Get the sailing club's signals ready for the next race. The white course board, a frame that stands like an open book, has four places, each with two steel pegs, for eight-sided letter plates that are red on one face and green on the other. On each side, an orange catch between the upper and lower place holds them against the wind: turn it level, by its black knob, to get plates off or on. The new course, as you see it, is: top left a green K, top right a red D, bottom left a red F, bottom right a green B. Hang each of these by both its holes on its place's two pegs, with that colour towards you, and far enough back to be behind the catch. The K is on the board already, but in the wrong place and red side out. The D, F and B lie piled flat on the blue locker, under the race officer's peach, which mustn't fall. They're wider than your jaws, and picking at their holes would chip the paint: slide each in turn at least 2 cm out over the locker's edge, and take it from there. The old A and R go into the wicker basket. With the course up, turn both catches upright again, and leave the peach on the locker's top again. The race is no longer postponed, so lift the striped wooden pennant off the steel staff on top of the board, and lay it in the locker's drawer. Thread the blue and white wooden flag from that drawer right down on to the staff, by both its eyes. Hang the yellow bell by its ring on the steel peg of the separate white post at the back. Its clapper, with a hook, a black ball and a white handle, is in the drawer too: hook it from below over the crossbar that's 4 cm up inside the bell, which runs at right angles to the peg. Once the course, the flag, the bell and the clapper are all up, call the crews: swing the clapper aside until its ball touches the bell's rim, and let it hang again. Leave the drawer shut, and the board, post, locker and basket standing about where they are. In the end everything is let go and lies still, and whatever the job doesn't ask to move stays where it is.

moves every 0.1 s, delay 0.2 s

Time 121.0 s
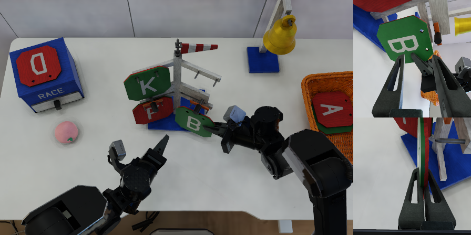C569 R525739337414534538544513589006 L498725322542529586539409512035

R504500508
R503500505
R502500503
hold
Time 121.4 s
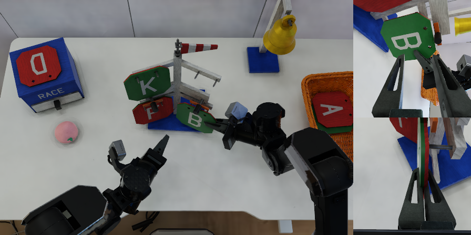C569 R526738339414533538544512589006 L498725322542529586539409512035

hold
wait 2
R503501504
R505502508
R506503511
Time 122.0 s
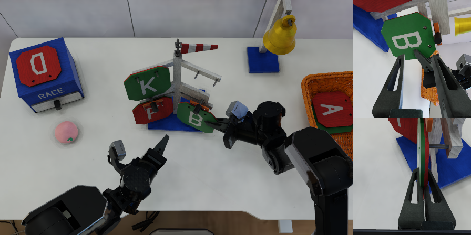C569 R526738340414534538544512589006 L498725322542529586539409512035

R506503510
R504502506
R502501503
hold
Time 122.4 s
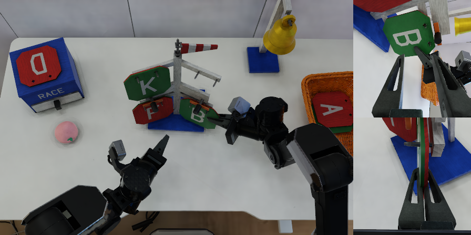C569 R528739343414534538544512589006 L498725322542529586539409512035

hold
hold
R500500500500500500531 L489501502500499503540
R500500500500500501531 L477502504499498506540
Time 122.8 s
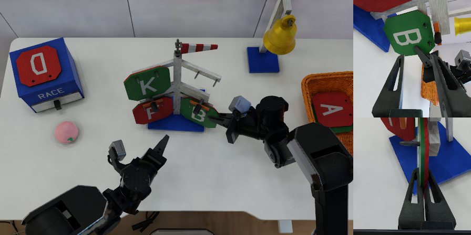C569 R528739344414534538544512589006 L498725322542529586539409512035

R500500500500500500524 L458501511500496513540
R500501499499500500506 L446499516502494518529
R511497494 L439496524504492521517
R521491490 L439495527505491524507
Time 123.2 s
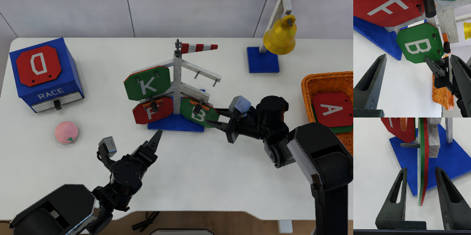C569 R528739344414533538544511589036 L488725325535534587551415512084

R533486486 L439493531505491526500
R537482483 L441490534506491526500
R539472483501508499500 L442488537505491525500
R539463483502513499500 L443490537503490526500
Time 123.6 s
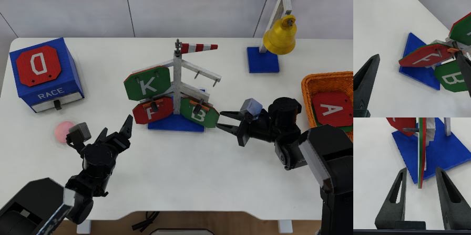C569 R537737340413533537543512589036 L464724335513538592577438514095

R538451479505517498500 L442490536500491525500
R539447477505520498500 L443492536498492524500
R538447470505522499500 L443492535496492520500
R539449466506522499500 L445493534495493518500
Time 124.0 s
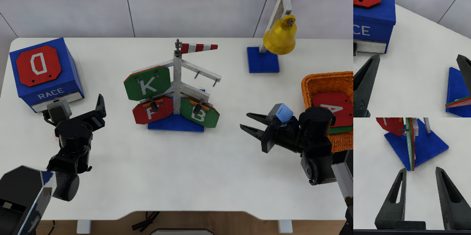C569 R552723334423534553559509580036 L442720348490536593593471522095

R539455460506522499500 L452494528494495513500
R539459458506522499500 L459495524494496508500
R533467460506520499500 L470497517495497505500
R528473465506517500500 L477497512497498503500
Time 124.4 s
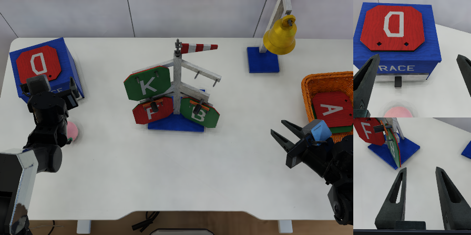C569 R566707324440532574579504562036 L424717358475539589595493530095

R520483473504512500500 L489500506
R515489480503509500500 L496500502
R508494489502505500500
R503498495
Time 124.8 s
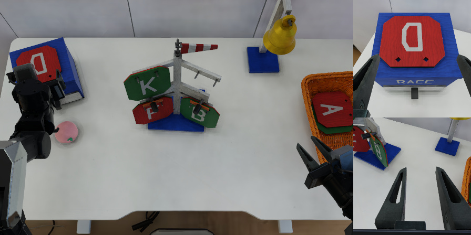C569 R578696310461527588591500541036 L414716363471542586595499533095

hold
hold
hold
hold
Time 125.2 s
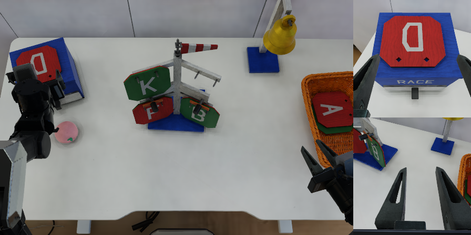C569 R579695308463526589592499539036 L414716363471542586594499533095

hold
L501503510496502502500
L502504519493504504500
L503505532490505505500
L503506539487506506500
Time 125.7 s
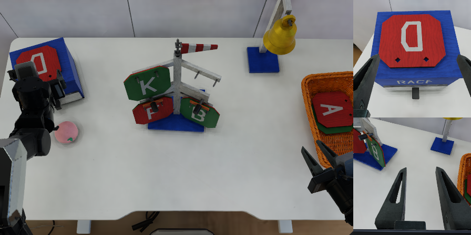C569 R580695308463526589592499538036 L415717365472545585595503531095

L504505541487506506500
L503504538489506506500
L500506527493504504500
L496509517496502502500
